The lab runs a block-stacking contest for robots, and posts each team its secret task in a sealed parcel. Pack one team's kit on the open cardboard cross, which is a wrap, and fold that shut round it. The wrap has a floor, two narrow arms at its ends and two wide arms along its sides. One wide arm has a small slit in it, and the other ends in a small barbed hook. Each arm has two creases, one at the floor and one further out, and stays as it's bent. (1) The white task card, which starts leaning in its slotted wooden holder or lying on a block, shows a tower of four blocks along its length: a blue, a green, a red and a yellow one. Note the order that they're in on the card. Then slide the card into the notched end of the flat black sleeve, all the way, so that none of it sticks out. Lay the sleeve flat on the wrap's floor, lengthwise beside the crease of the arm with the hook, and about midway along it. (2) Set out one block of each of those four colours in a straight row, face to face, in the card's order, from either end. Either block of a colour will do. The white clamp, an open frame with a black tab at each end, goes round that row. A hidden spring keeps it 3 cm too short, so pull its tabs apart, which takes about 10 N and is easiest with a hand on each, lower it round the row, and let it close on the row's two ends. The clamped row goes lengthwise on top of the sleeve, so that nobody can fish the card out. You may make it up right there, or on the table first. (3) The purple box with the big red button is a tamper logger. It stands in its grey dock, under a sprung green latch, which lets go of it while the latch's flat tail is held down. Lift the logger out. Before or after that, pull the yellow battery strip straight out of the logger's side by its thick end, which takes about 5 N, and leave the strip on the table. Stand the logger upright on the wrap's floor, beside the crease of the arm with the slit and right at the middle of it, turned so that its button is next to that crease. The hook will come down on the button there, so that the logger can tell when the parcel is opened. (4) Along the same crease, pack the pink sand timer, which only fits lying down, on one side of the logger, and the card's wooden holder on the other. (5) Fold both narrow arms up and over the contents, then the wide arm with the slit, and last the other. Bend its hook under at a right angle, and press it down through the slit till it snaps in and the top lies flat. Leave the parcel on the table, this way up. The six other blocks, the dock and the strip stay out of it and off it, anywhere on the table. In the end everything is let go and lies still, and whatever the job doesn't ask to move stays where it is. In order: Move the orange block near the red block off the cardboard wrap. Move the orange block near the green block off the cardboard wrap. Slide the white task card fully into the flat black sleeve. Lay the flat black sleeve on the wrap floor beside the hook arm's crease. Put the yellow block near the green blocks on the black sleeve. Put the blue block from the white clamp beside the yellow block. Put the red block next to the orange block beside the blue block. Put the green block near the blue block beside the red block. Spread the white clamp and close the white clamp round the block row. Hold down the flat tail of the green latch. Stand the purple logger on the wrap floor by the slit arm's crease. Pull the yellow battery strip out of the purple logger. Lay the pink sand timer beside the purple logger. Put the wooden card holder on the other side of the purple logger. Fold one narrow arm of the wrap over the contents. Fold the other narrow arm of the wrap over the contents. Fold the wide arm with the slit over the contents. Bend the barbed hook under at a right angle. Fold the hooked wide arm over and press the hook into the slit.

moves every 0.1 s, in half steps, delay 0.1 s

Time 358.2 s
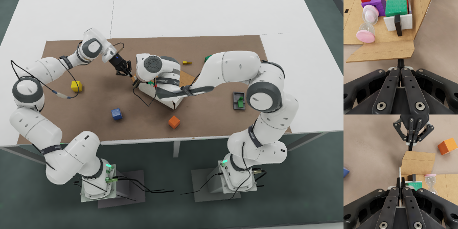C564 R455730416467585540555483581004e583647352 L439763442560570462445501416001e343692364

R496536496 L496518502
R493532495 L496516502
R492528493 L496514502
R492524493 L497512504
R492524493497498504537 L496512504
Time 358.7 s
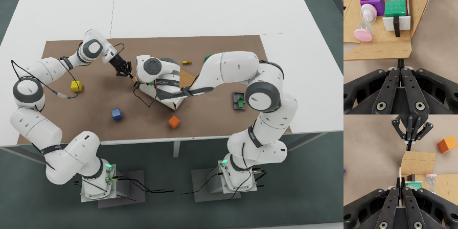C564 R455732416468585541556482581004e583647352 L439764442560569461445500416001e343693364

R493522495497498504537 L496512504
R493522495497498504537 L496510504
R494524492496500504525 L497508504
R495522489495500503513 L497506504
R496516491 L499504503
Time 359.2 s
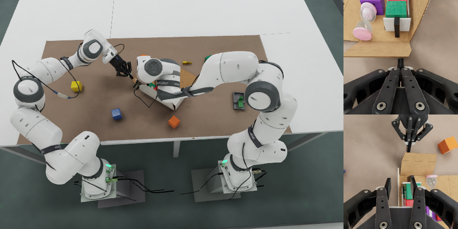C564 R455734416467585541556483581040e583648352 L438765442560570461445500416001e343693364

R497506495
hold
R498496501
R501494502
R501494502
R501494502
R501494502
R501494502
R501494502
R506470495
R513446487
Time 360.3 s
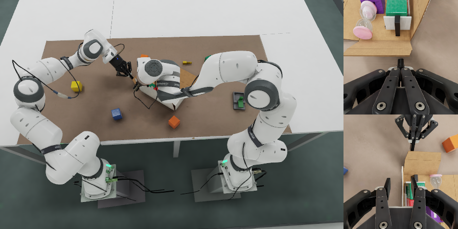C564 R454735415466585539556485582041e583648353 L438766443560570462445501416001e344693364

R523424484
R535414485
R548408494503500492500
R556410501504502491500
R548444503504502489500
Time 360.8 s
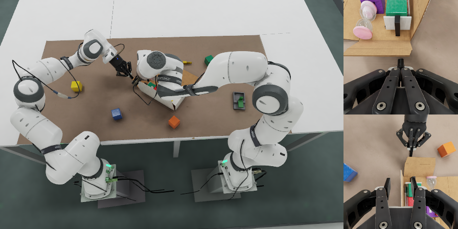C564 R455719413463584539556487582041e587645348 L438766443560570462445501416001e344693364

R535478503500500491500
R520506499498500492500
R513516496496498493500
R510516493496498493500
R510516493496498493500
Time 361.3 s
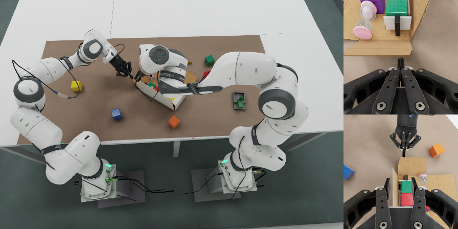C564 R459713414464584541556484581041e590643343 L438766443560570462445501416001e344693364

R509512496
R506508499
R505504502
hold
hold
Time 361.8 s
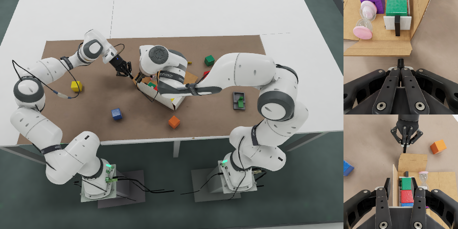C564 R461715414466585540555484582041e589642342 L438766443560570462445501416001e344693364

hold
hold
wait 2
R513500509494512496500 L516496488
R529500519489524492500 L533490477498502501500
R554498536483544484500 L547476468
